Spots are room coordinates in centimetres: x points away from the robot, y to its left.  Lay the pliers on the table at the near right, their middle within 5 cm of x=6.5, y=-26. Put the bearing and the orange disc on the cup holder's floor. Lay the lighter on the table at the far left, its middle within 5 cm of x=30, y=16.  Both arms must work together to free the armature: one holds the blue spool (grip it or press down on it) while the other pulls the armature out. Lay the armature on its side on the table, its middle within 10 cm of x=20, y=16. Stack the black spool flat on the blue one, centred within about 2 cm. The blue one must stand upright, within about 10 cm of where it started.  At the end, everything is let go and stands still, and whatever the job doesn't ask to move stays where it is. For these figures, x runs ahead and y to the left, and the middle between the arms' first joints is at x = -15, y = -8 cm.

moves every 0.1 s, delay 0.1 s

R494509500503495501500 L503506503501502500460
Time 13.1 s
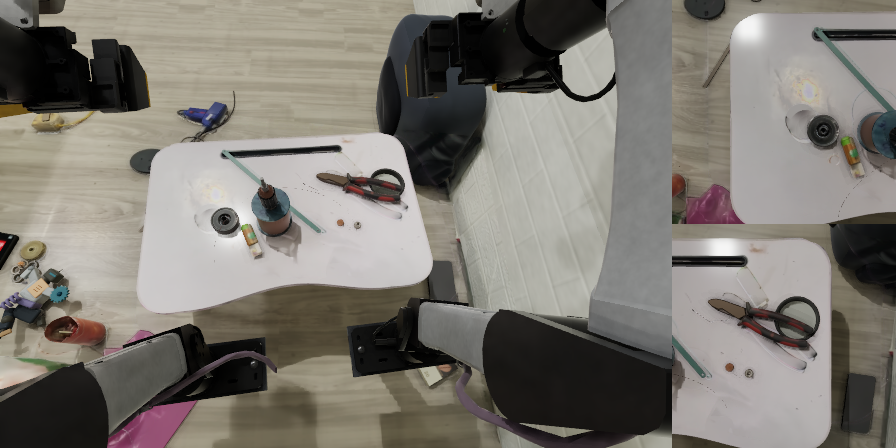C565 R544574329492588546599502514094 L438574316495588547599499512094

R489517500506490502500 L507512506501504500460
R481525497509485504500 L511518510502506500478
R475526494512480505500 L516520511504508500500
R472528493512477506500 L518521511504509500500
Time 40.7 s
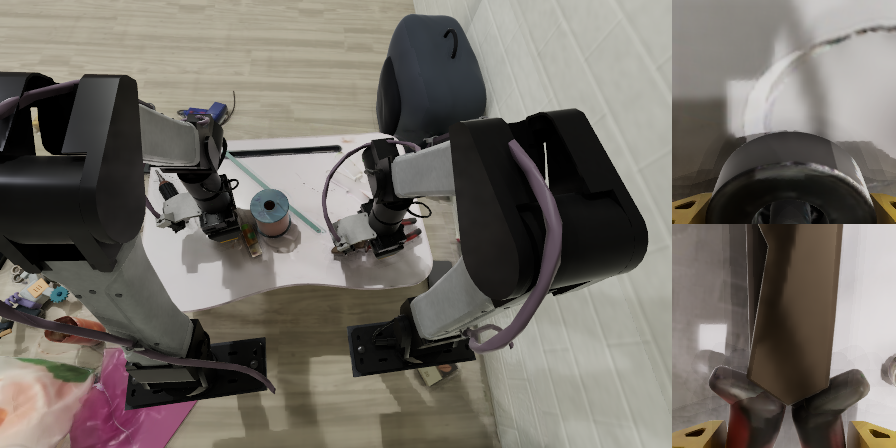C565 R533663311501600501467500594044 L454664321501600499467501595056

R501506496
R501506497
R501506497
R500506497
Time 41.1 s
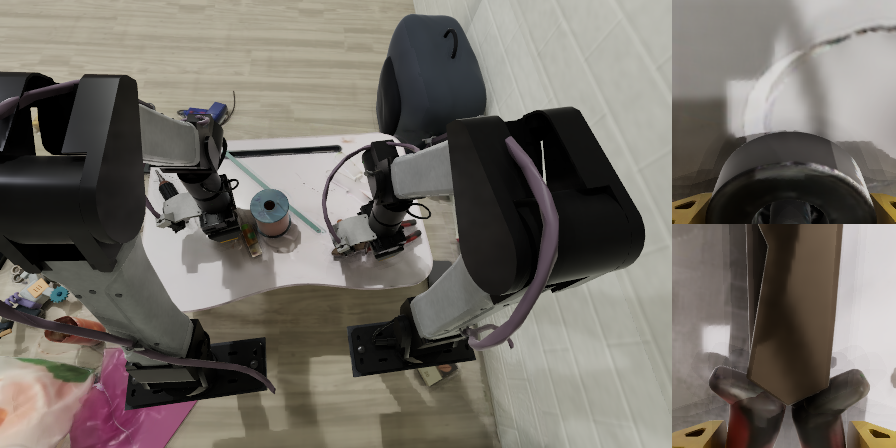C565 R533663311501600500466500594044 L454664321501600499467501595056

R500504496
R500503497
hold
hold
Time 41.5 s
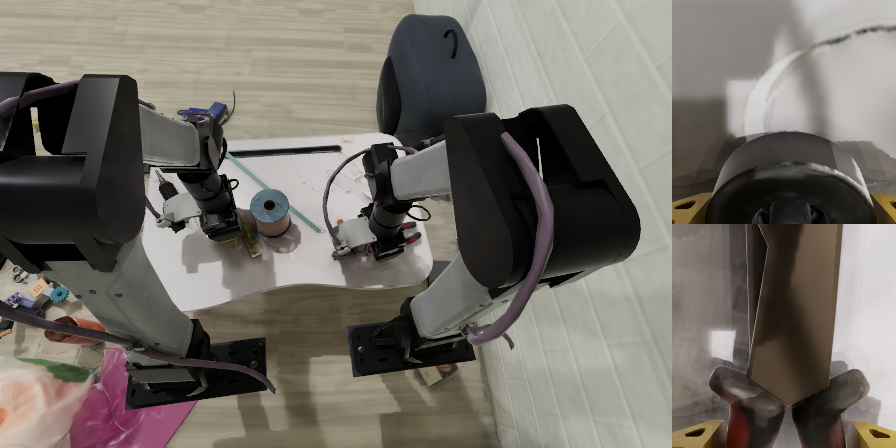C565 R533664310501600499466501594044 L454664321501600499467501595056

hold
hold
R500500500500500500525 L500492503
R500500500500500500525 L500484504
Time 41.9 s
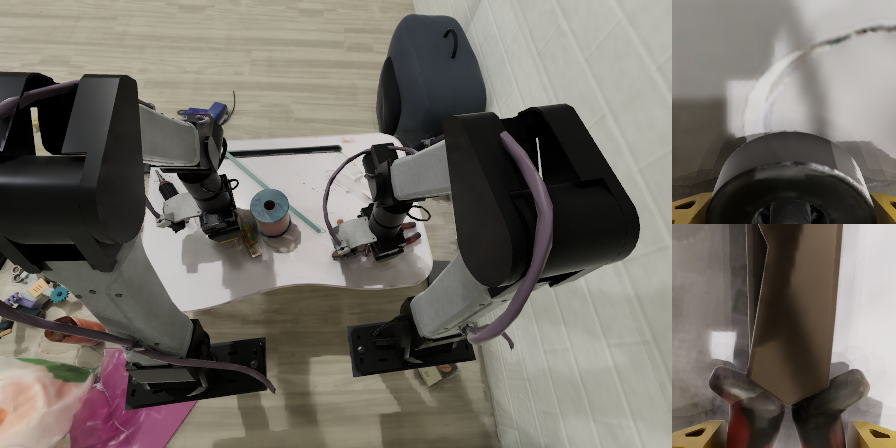C565 R533664310500600499466501594046 L454664320501600499467501595056

R500500500500500500521 L500473506
L500464512504500500490
L499465512505500500490
L499470510504500500490
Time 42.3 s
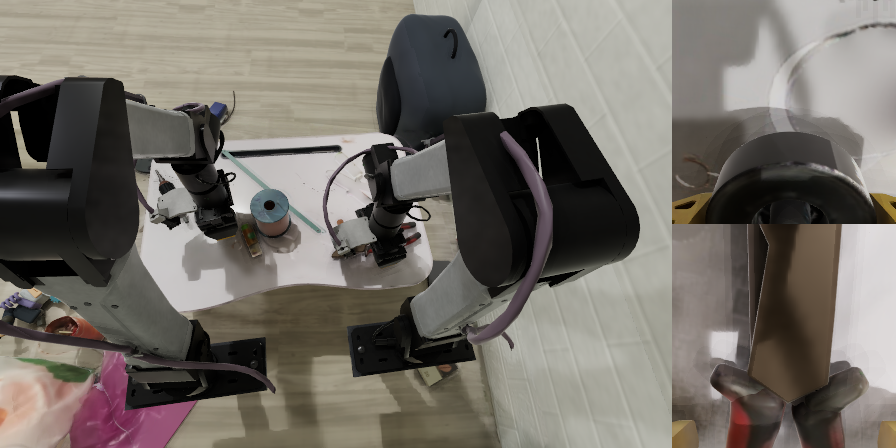C565 R533664310500600499466501594068 L454655320501600497467503594056

R499485503 L500479506
R499470506 L500484506
R497466511 L500487506
R492469519507505501500 L500490506503500500490
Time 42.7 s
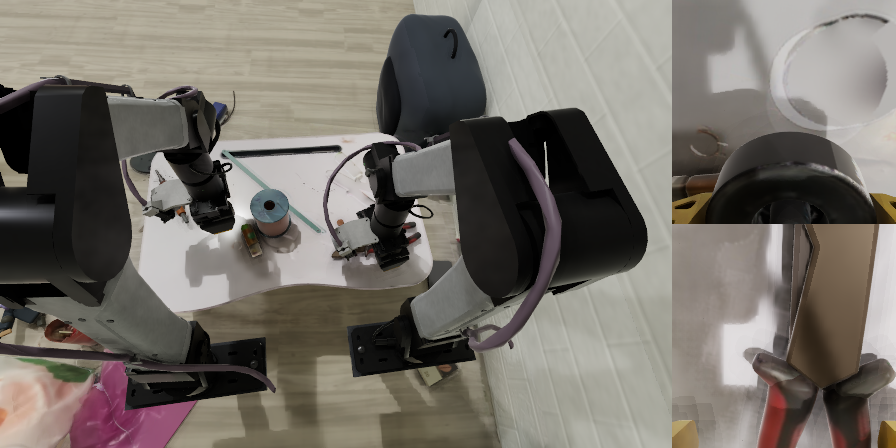C565 R534659309501600496466504594068 L454651320501600497467503594056

R490475513505510500500 L500492506503500500490
R485483512503517500500 L500493506
R480488517503522500500 L500494506
R478492519503526500500 L500494506
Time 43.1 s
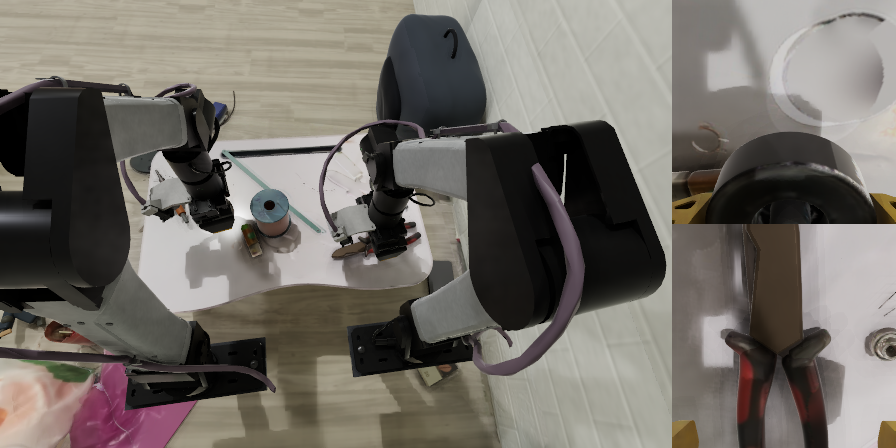C565 R530654312500600499476501597068 L454650320501600498467503594056

R478496516501528500500 L500494506
R479497514500528500500 L500495505
R478497515500529500500 L500497503
R479497515500528500500
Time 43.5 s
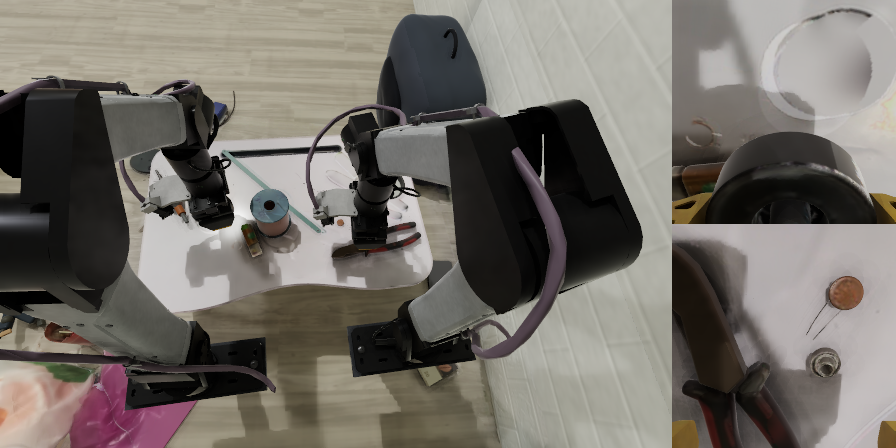C565 R524653317500600500501500600068 L454649321501600499467501595056

R481497513500525500500
R484497511500522500500
R488497507500515500500
R489497506500512500500
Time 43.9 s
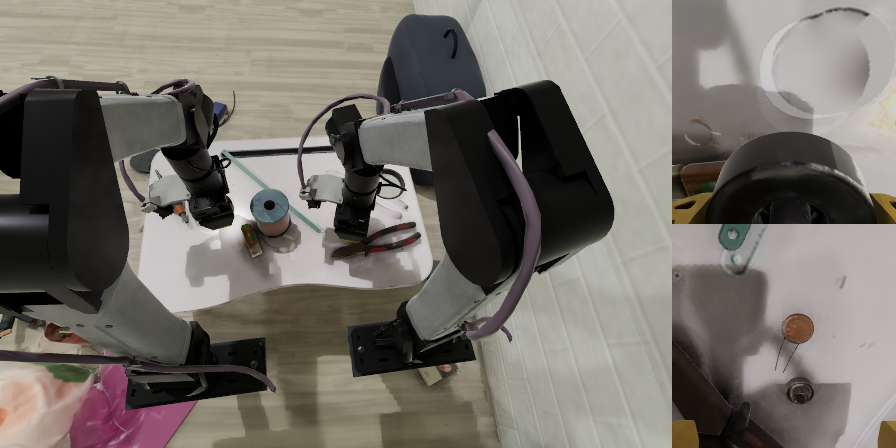C565 R520653320500600500522500598068 L454649321501600500467501595056

R489497506500511500500
R488497508500511500500
R489497507500510500500
R489497507500510500500
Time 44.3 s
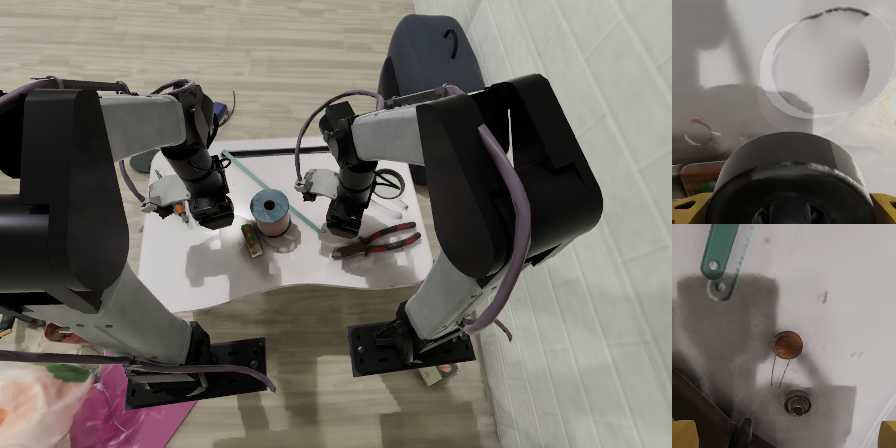C565 R517653322500600500531500595068 L454649321501600500467501595056

R489497506500510500500
R491498505500507500500
R493498504500505500500
R494498503
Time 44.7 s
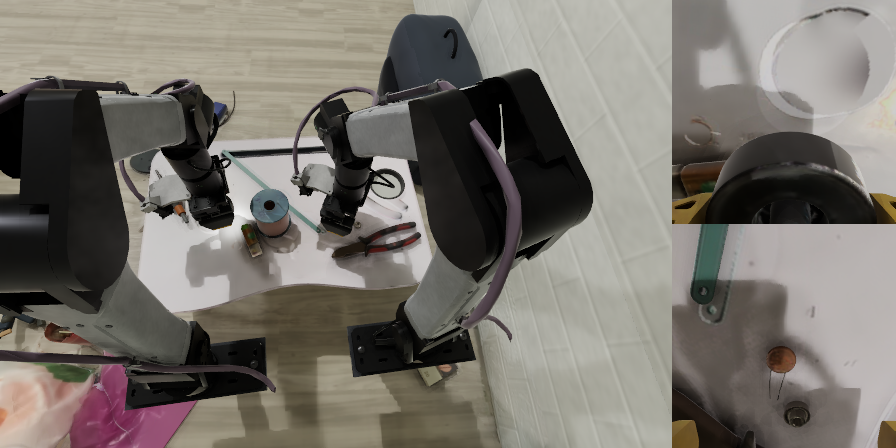C565 R516653323501600500537500593068 L454649321501600500467501595056

R494497503
R494497503
R495497502
R496498502
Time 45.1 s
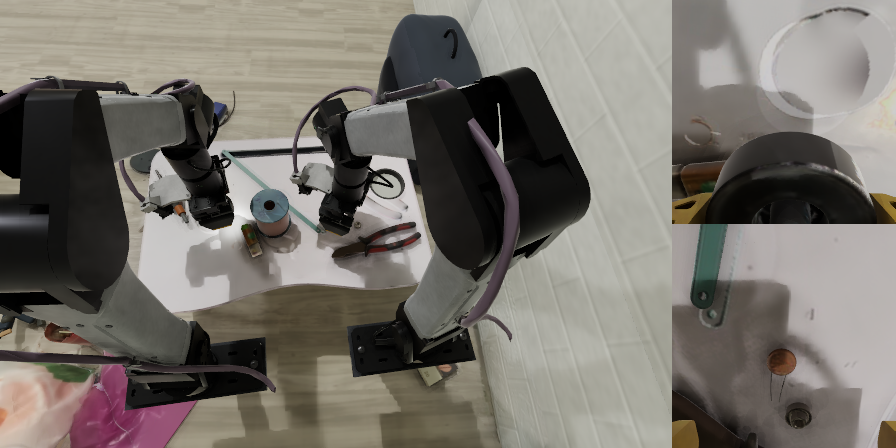C565 R515653323500600500538500592068 L454649321501600500467501595056

R498499501
hold
hold
hold
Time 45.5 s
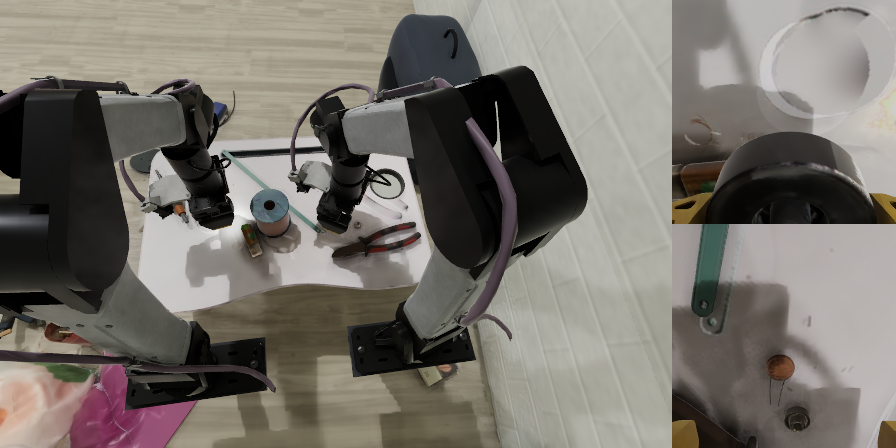C565 R515653323500600500539500592068 L454649321501600500467501595056

hold
R501510498500501500467
R501518496500502500467
R502519494499502499485
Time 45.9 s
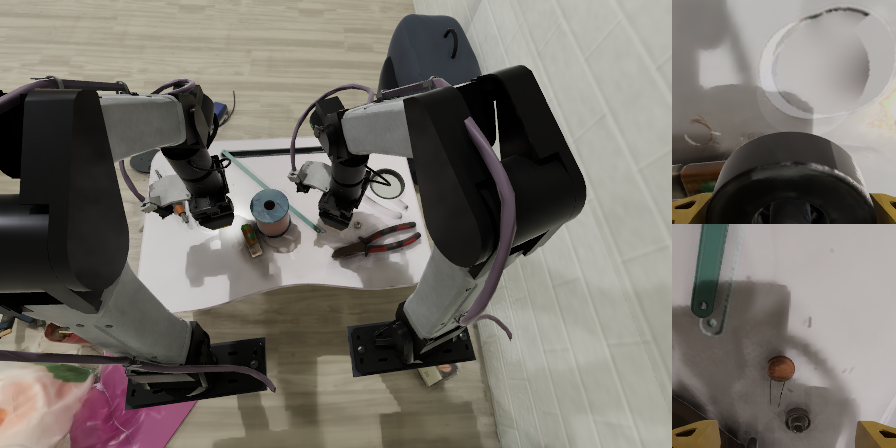C565 R514654325500600501540499592036 L454649321501600500467501595056

R505521488498502499500
R505520490
R505519490
R505517490497501498500
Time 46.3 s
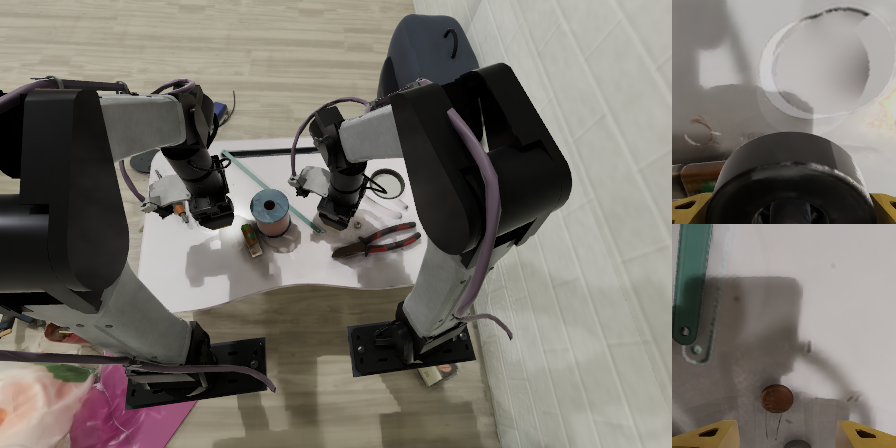C565 R514659324500600501541499591036 L454649321501600500467501595056

R505515491
R504511492
R504511493
R504512492
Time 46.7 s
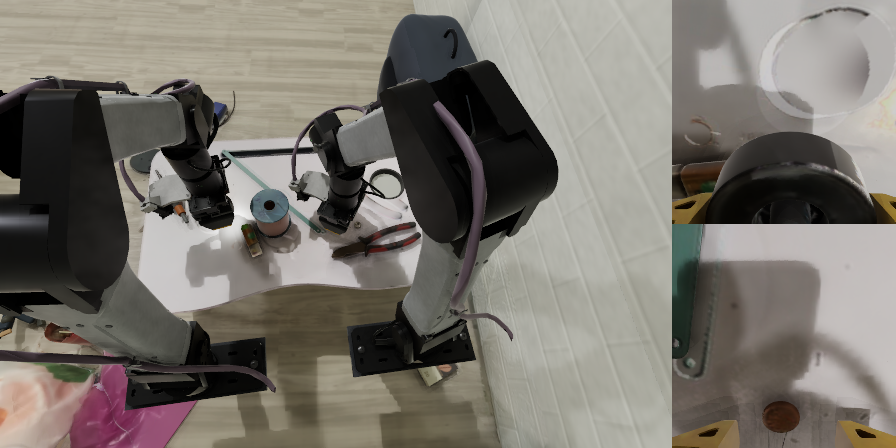C565 R514662323500600500542500591036 L454649321501600500467501595056

R505514492
R505512491
R505509492
R505506492
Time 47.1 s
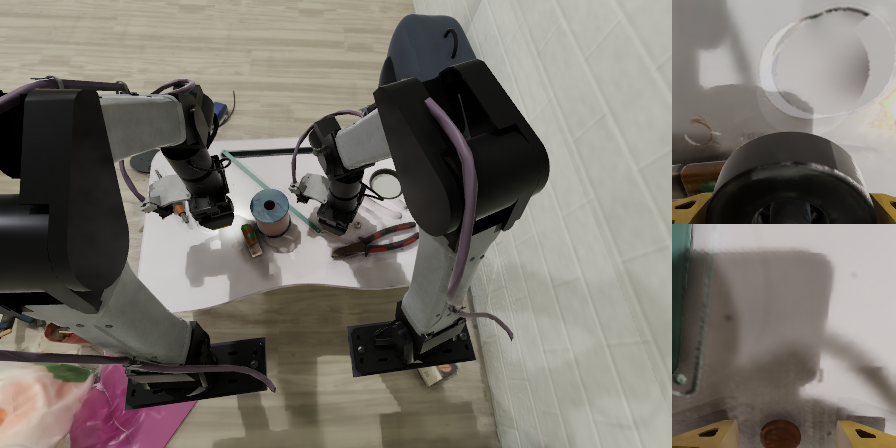C565 R514664323500600500542500591036 L454649321501600500467501595056

R505505493
R505505493
R505505493
R504504494
R503503496
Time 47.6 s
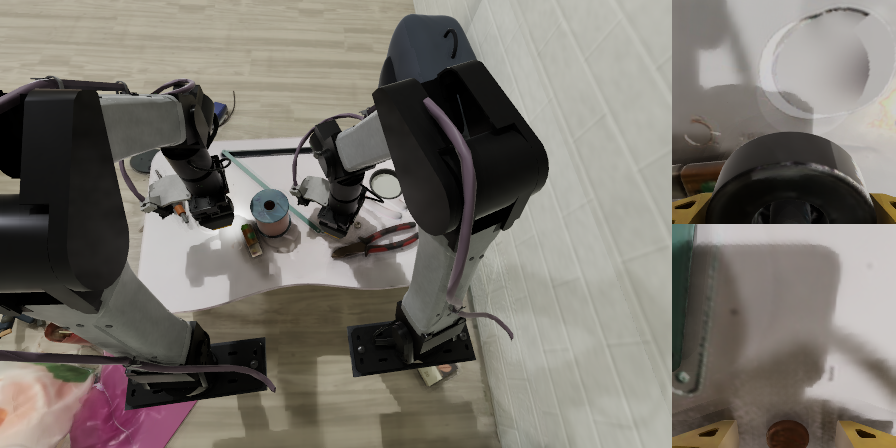C565 R515665322501600499542500591036 L454649321501600500467501595056

R503503496
R503503496
R503503496
R503503496
R503503496
R503503496
R503503496
R503503496
R503503496
R503501496500500500465
R503499496500500500465
R504499496499500499487
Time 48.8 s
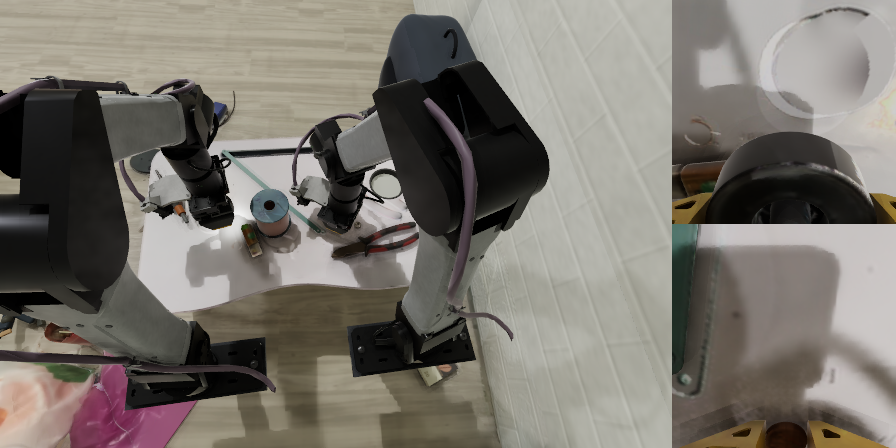C565 R514665322500600500542500591014 L454649321501600500467501595056

R504499496500500499487
R504499497500500499487
R504499496
R504499496
R504499496
R504499497
R503499499
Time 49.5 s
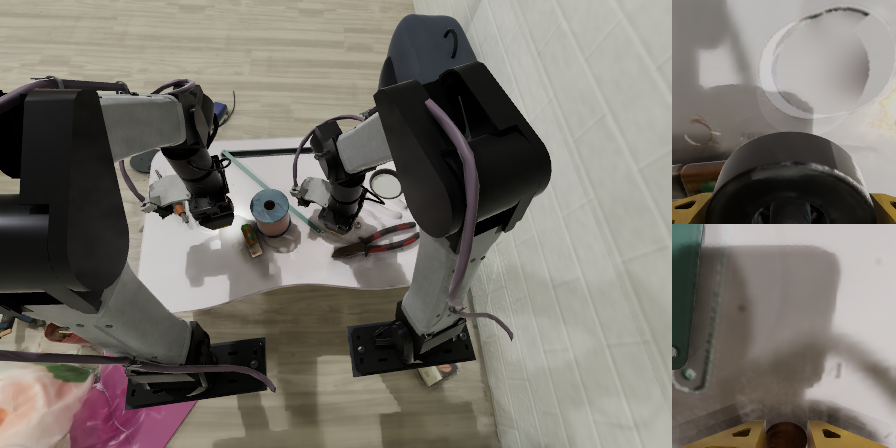C565 R515665321500600499542501591014 L454649321501600500467501595056

hold
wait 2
R499482504 L502486503500503500490
R497464507 L503472507500507500490
R501459519503500501490 L510466508502512500490
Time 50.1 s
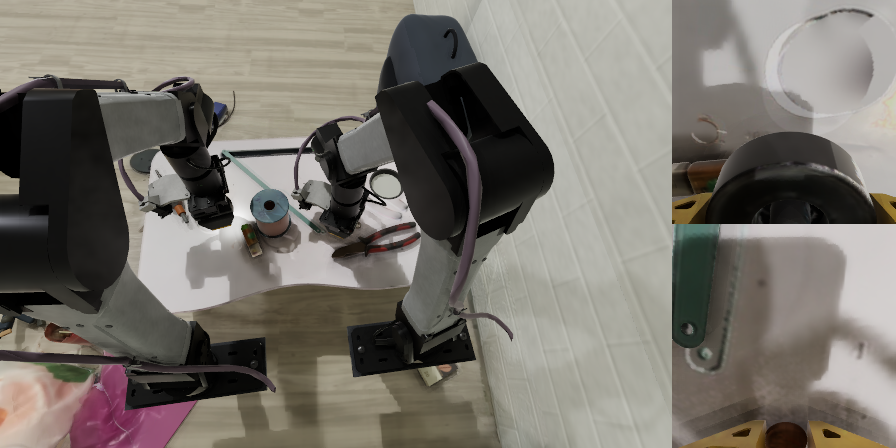C565 R517662317503600492542506591014 L454646321501600497469504595056

R504462535508501503490 L516468508504516500490
R514476538507501503490 L525479502502518500490
R521486537505500502490 L529488501501518500490
R523490539505499502490 L532494501500518500490
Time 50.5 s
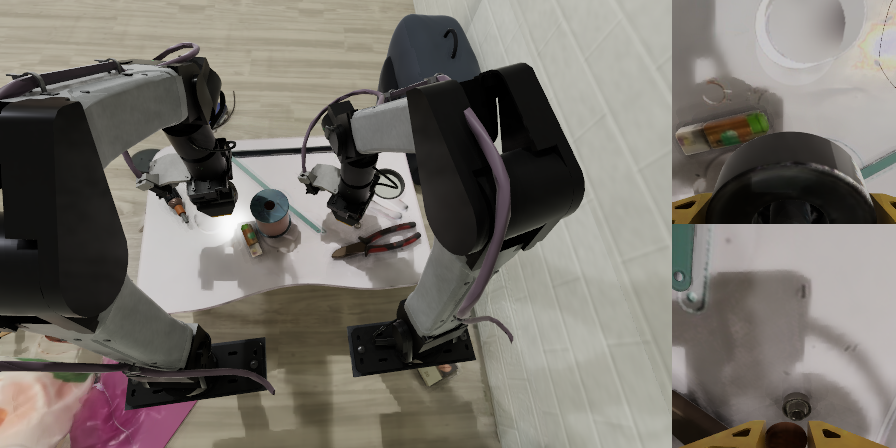C565 R521654325501600497545502589014 L461638323501600500485500599056

R524494539503498501490 L532496501500517500490
R525498537501498500490 L532497501500516500490
R525499537 L532499501499515500490
R524498537502498500490 L530501500499515501490
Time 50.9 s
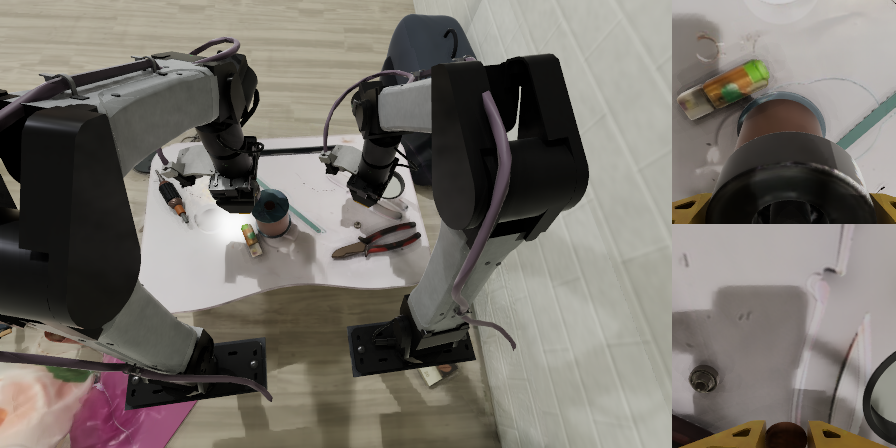C565 R530653335501600498547502588014 L472635323501600501502499600056

R522498535 L526503501498513501490
R517498528 L520505499497510501490
R514499525 L511512499497506501490
R512499522501498501490 L505517498497504501490
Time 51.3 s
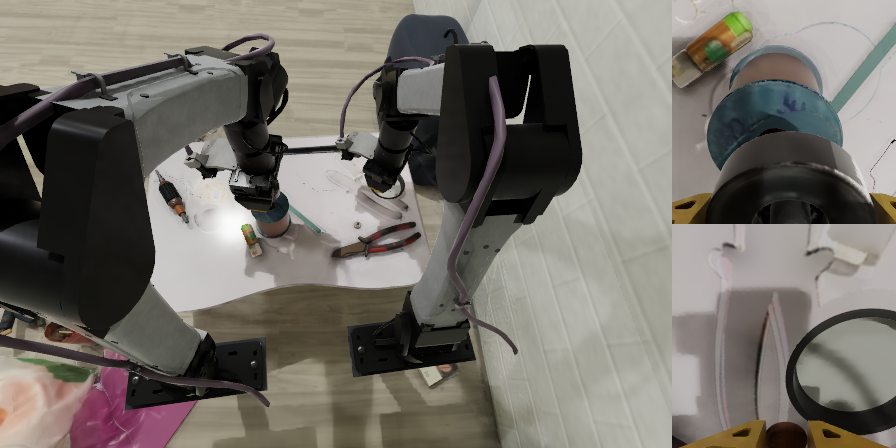C565 R537653342501600498546501589014 L479634324501600502513498599056

R511499521 L501520497497502501490
R509499519 L501521495497502501490
R506499516 L500520491495502502490
R505499515 L499522488494502502490
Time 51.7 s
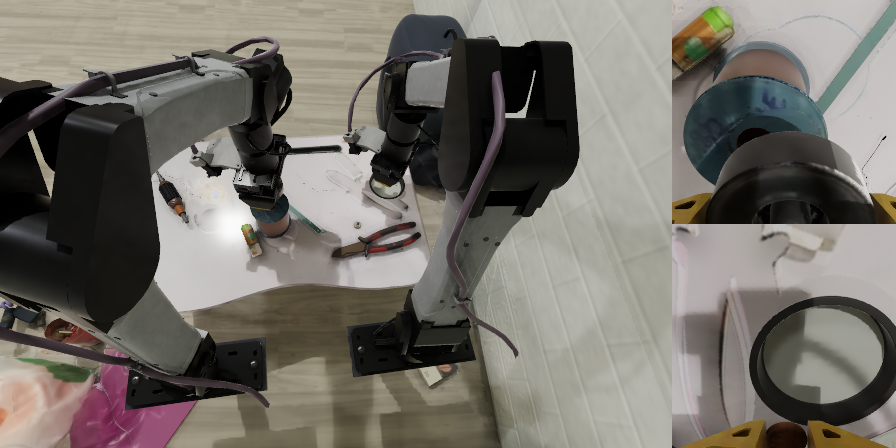C565 R540653345501600499546501589014 L479636326502600504514496599056

R505499514501500500490 L499523489494502502490
R506500515 L499524488494502502490
R506500515 L499524488494502502490
R505500514 L499522488494501502490
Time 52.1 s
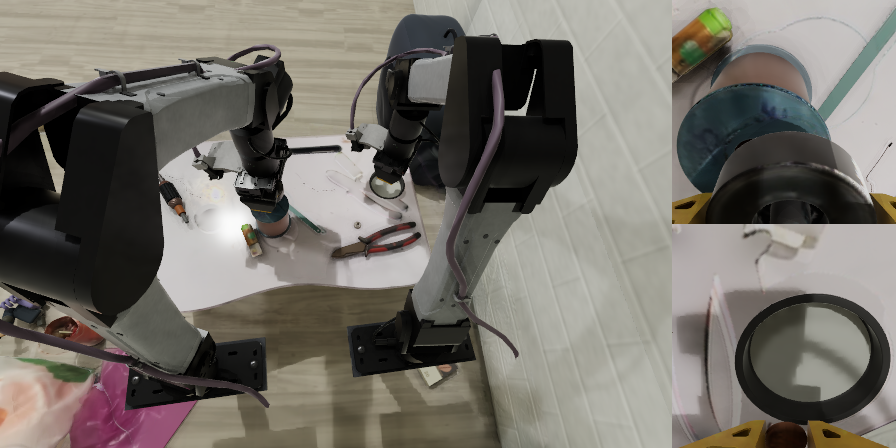C565 R541653346500600498547501588014 L479639326502600503514496599056

R503499512 L499518488495501502490
R502499511 L499516489495501502490
R502499510 L499515489495501502490
R502500511 L499514489495501502490
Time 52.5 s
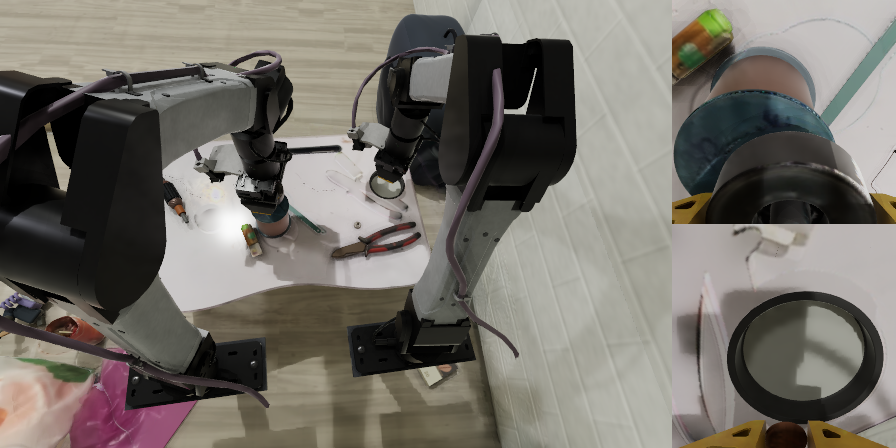C565 R541653347500600498547501588014 L479640326502600503514497599056

R502500511 L499514489495501502490
R501500508 L499512491496501501490
R501500504 L499507495
R500500502 L499502498
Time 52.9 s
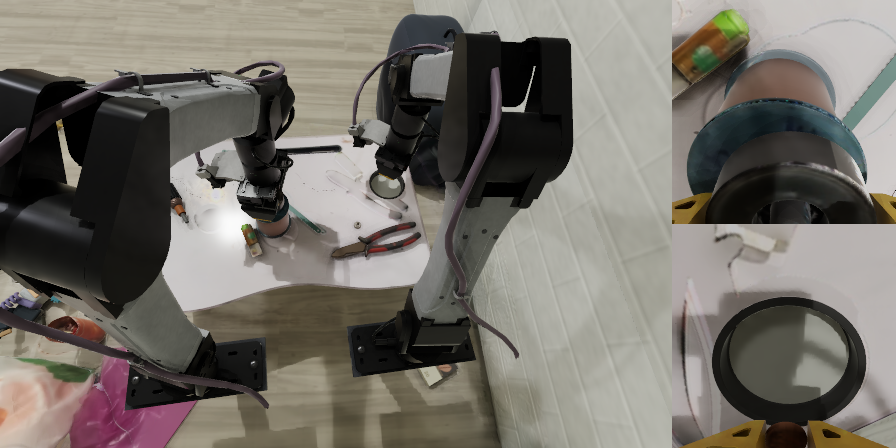C565 R542653349500600499546500589014 L479643323501600499515501599056

hold
hold
hold
hold
R498504501 L500500500500500500529
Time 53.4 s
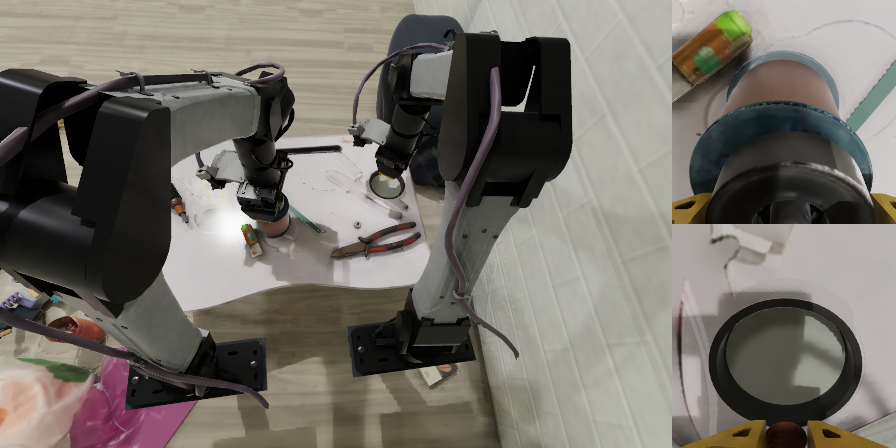C565 R542653349500600499546500589014 L479643323501600499515501599056

R497508501 L500500500500500500529
R494514501 L500500499500500500524
R492518502
R492521500
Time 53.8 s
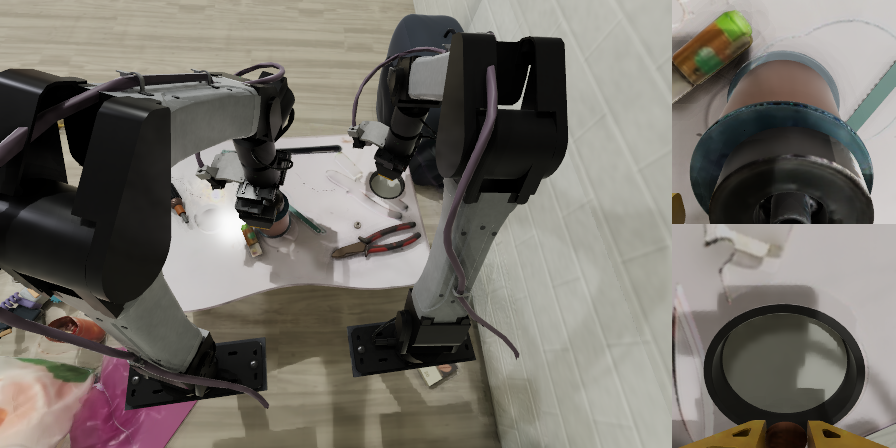C565 R542656350500600499546500589014 L479644323501600499515501599083

R492523497
R493522494 L501485503
R494521490 L502470506
R495517489 L503464511
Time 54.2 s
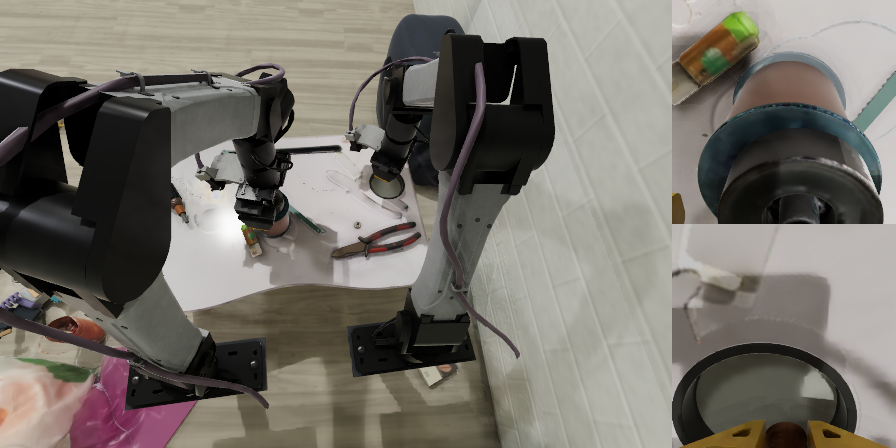C565 R541662352500600501546499589014 L478642321499600494515506599084

R495516490 L504459514506502500500
R495516491 L502459506506504501500
R495515491 L499471495509510505500
R495514490 L496485490512515509500
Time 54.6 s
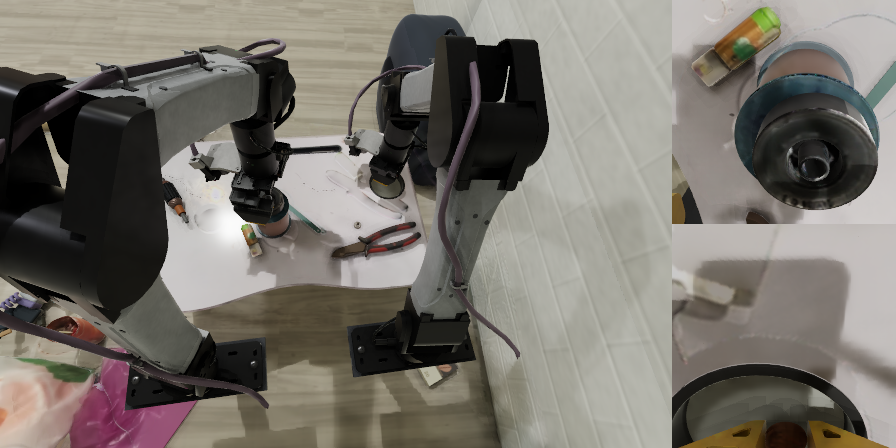C565 R541665352500600501546499589014 L479633321498600495519505598084

R495510490 L491497480511519513500
R495508490 L487504476509519516500
R495507490 L486504477509520516500
R495506491 L486502479510520516500
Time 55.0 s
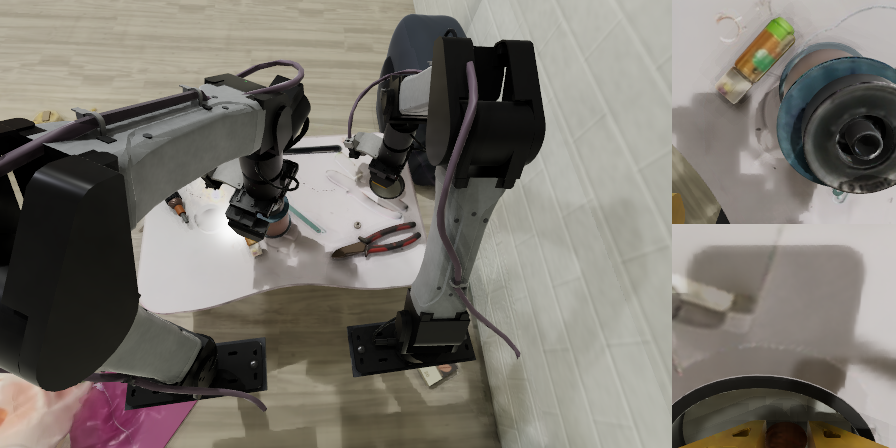C565 R541666352500600500546500589014 L478636312487599505539500592084

R495506491 L485501481511520516500
R495506491 L486502482511520517500
R496504493 L486504485512519516500
R498502496 L487506488512519516500
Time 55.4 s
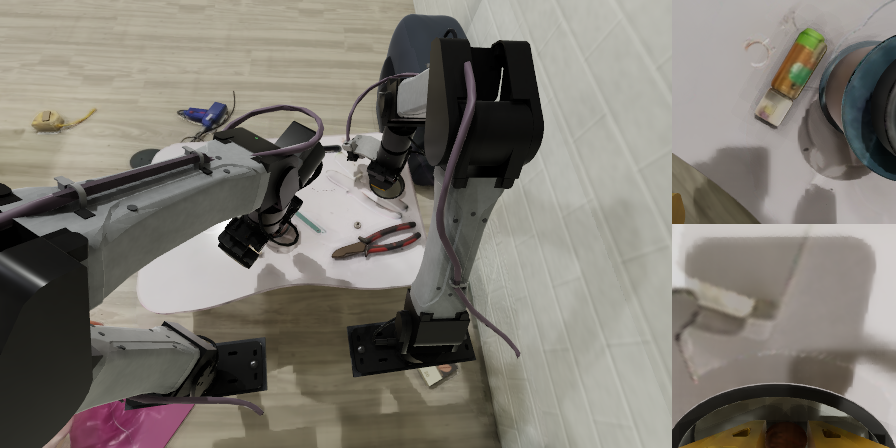C565 R540668350500600499546501589014 L476639303477596518559499581084

L488508492513519515500
L490511495514519515500
L490513498514518514500
L490512501513516513500
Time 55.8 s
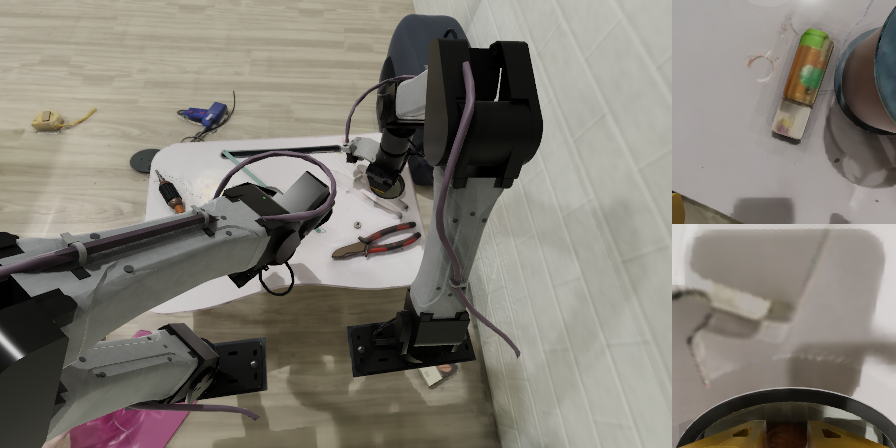C565 R540668349501600498547501588014 L475646299472590535575498566084

L491508503511513511500
L493505504510511510500
L494503505509509509500
L494502504508507508500
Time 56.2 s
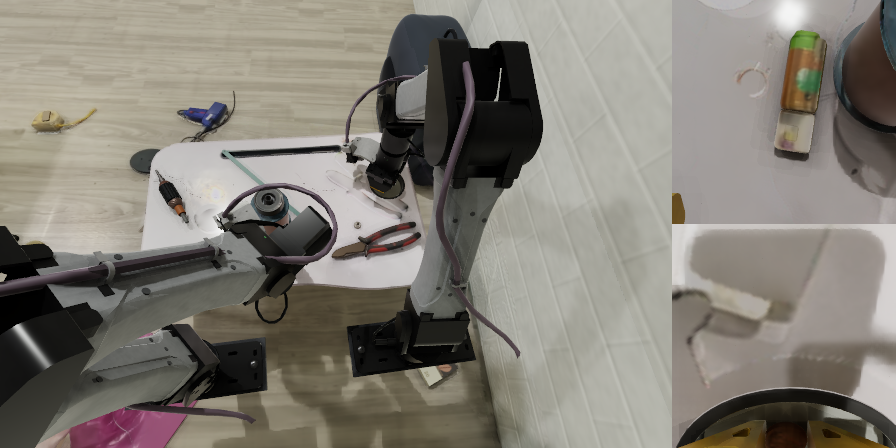C565 R540668349501600498547501588014 L474651299472584546583497555084

L494503503506506507500
L495501503505505506500
L495502503505505506500
L496503503505505506500
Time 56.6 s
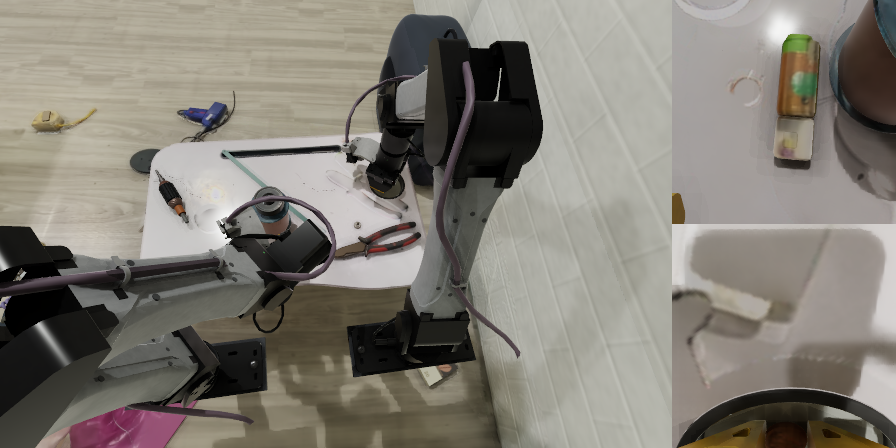C565 R540668349501600498547501588014 L474653299472581552587498550084

L495503502505504506500
L495500503504502505500
L496497503503501504500
L497496504503500503500
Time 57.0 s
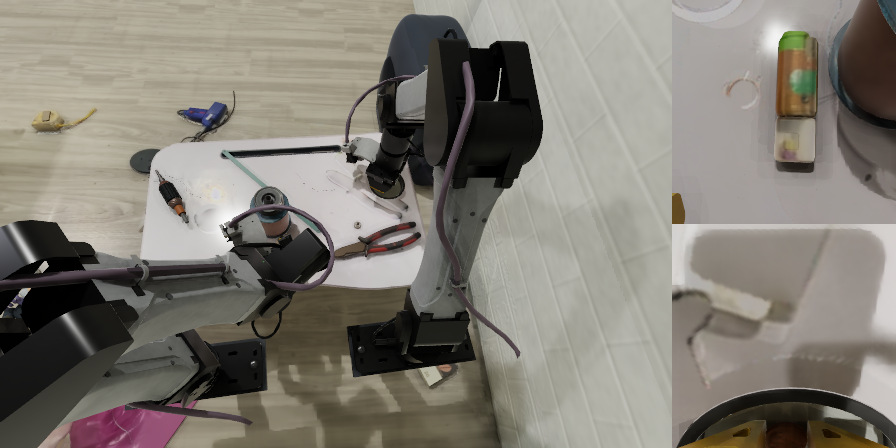C565 R540668349501600498547501588014 L473655299472579554588499547084

L498495504503500503500
L498495504503500503500
L499496503503500502500
L499497502
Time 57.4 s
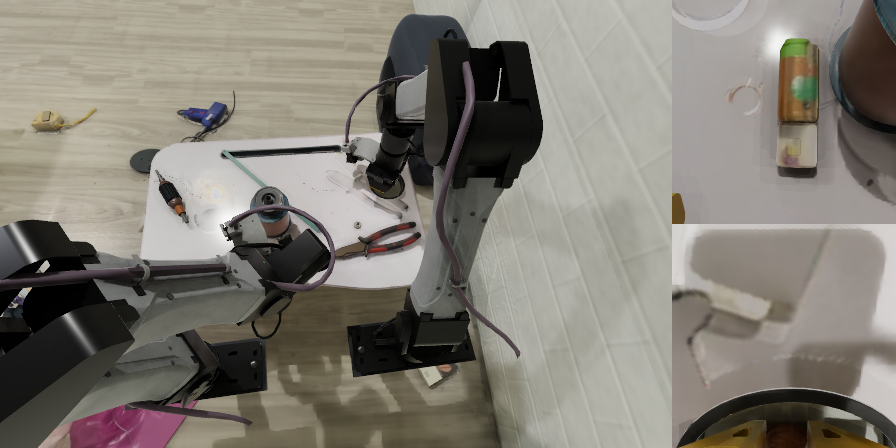C565 R540668349501600498547501588014 L473654299471578555589500546084

L500498502
hold
hold
hold
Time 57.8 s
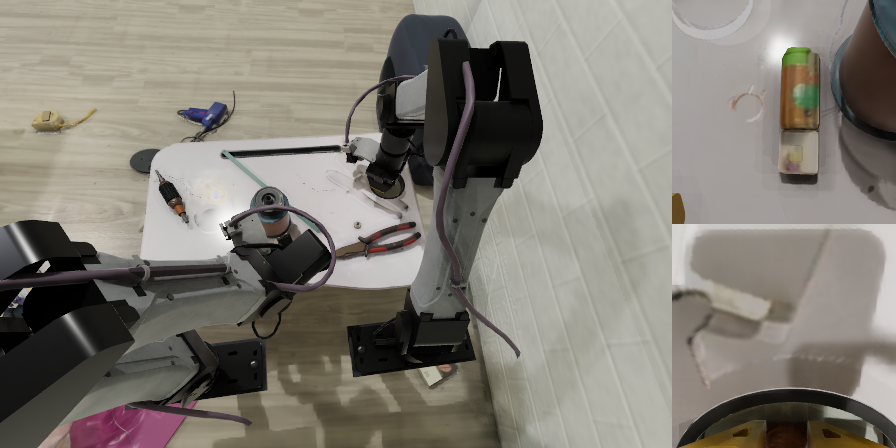C565 R540668349501600498547501588014 L472654300470577556588501547084

R500500500500501500514 L500505503500501499460
R500500501500501500508 L499511506500502499460
R500500500500501500505 L495519507498503501480
L489524506496503503500
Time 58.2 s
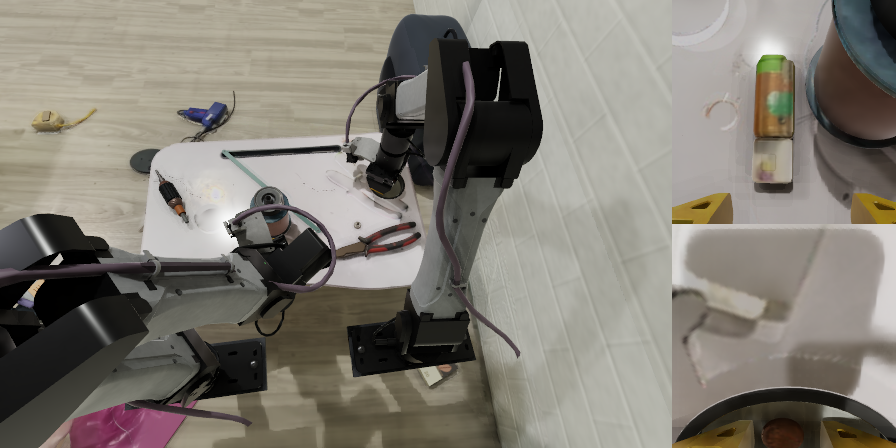C565 R540668350501600499547501588022 L474655303473575560589496545044

L488523505495503503500
L489521503494503503500
R499485502 L491517501495502502500
R499471505 L493513500495502501500
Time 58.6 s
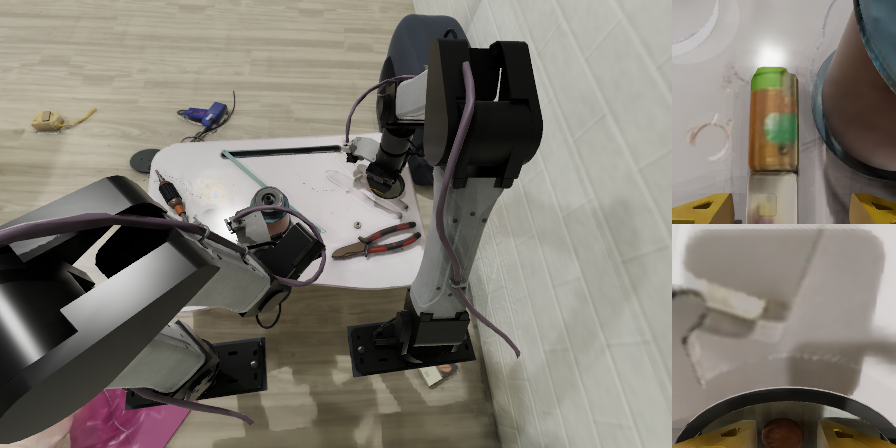C565 R540668349501600498547502588022 L472661306473575560590498543044

R499463511 L494510498496501500500
R495454511507502501500 L496507497496501500500
R492449504508504501500 L497506496496500500500
R493459502507504501500 L497505496497500499500
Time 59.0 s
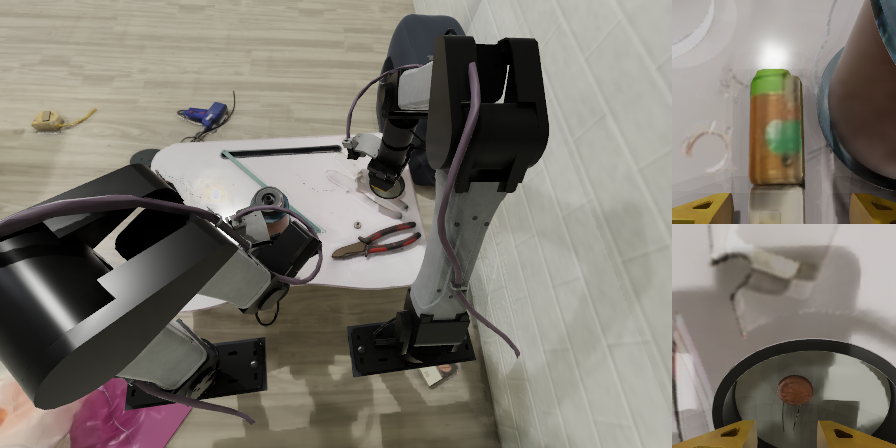C565 R539658347501600495548504587022 L471662307472576559591500542044

R489476489505507501500 L497505497497499499500
R486490473502510501500 L497505497497499499500
R488494475501509501500 L498504497
R486491479503511501500 L499502498
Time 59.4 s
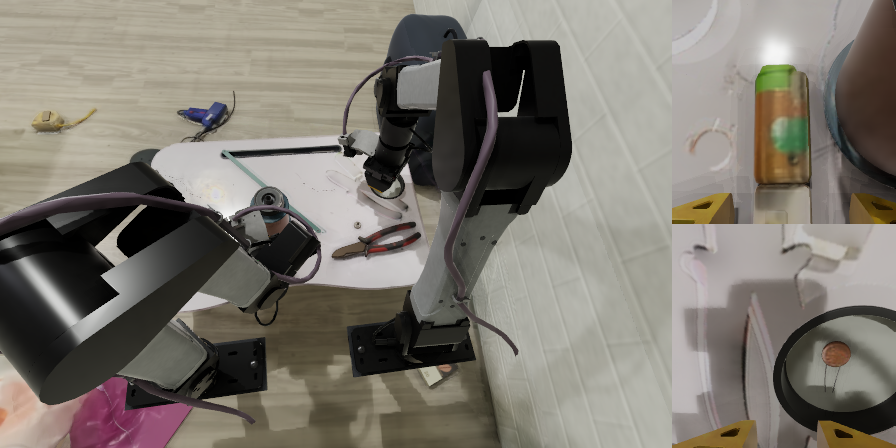C565 R535655339502600495554504584022 L471663306472577558591500542044

R485490478505513501500 L499501498
R482490471504514501500 L499501499
R483491473503514501500
R487492481503513501500
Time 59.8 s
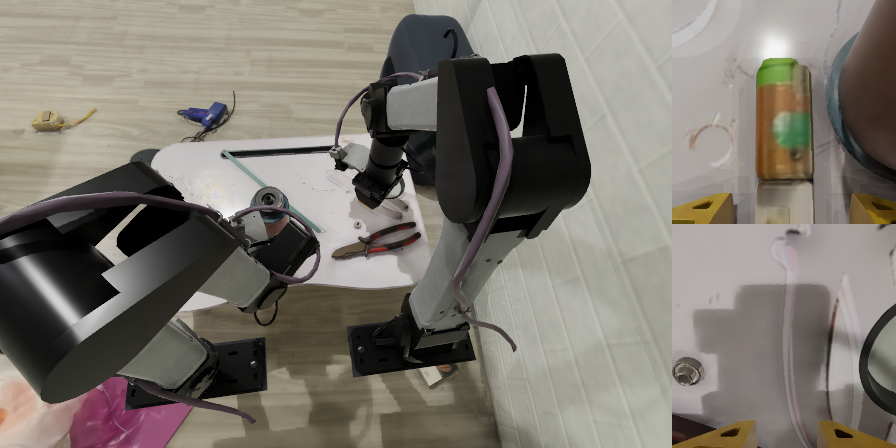C565 R531654329502600496562502578022 L471663306473577557591500543044

R489493485503511501500
R490493489504509501500
R491493491504508501500
R493493494504507501500
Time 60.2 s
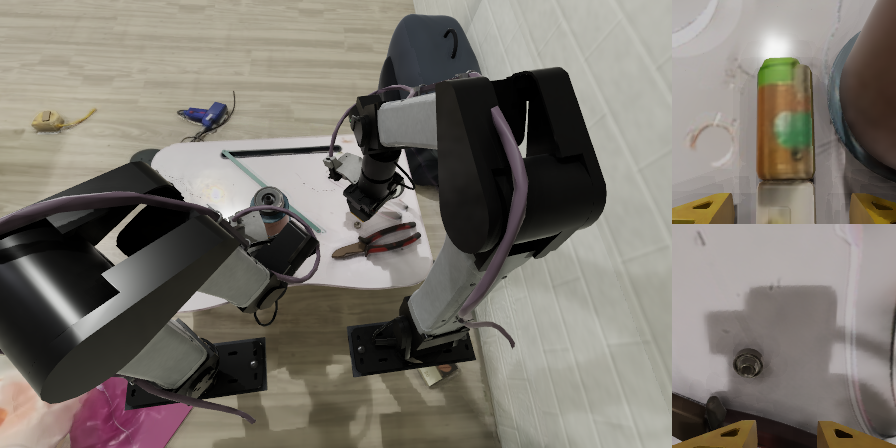C565 R527654323502600496569501573022 L471663306473577557590500543044

R494494495503506501500
R496494499503504501500
R496494499503504501500
R496494498503504501500
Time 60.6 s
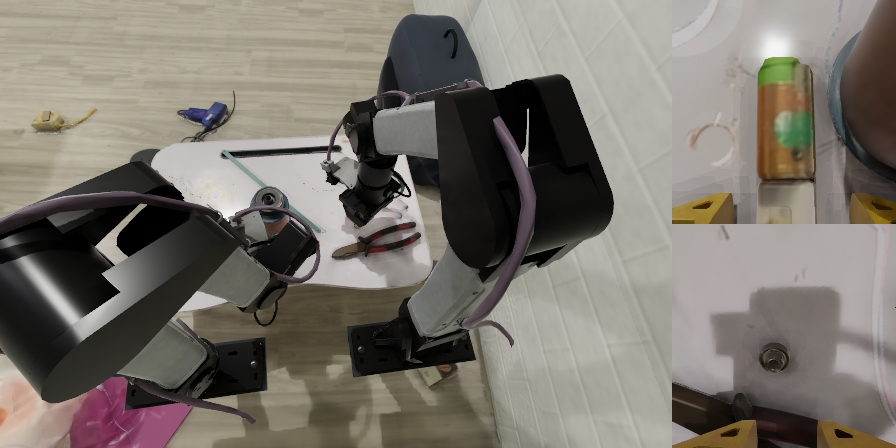C565 R526654321502600496572501569022 L471664306473577557590501543044

R495494497504504501500
R495494498504503502500
R497494500503502502500
R498494502503501501500
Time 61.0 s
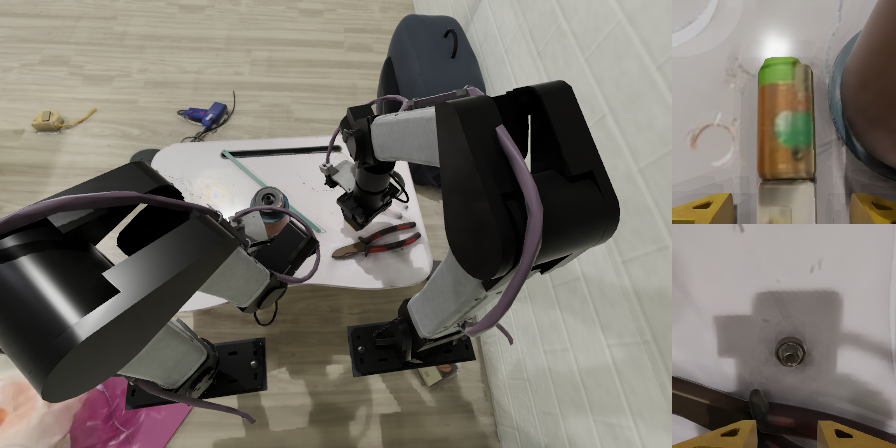C565 R525653319502600497574501567022 L471664306473577557590501543044

R498494503503501501500
R498494503503501501500
R498494504503501501500
R498494504503500501500
